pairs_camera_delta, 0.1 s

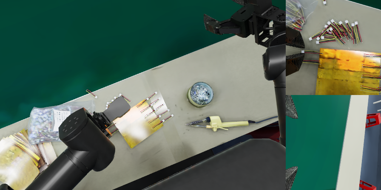R 211 -273 834, -50 -51 70, 79 -60 12, 95. L -137 124 970, 4 13 99, 64 76 -12, 12. Camera 995, 0 -17 -99

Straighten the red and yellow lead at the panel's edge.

L: position x=+2 y=+1 z=+2 rotation rx=-0.1 ry=+0.2 rz=-0.1
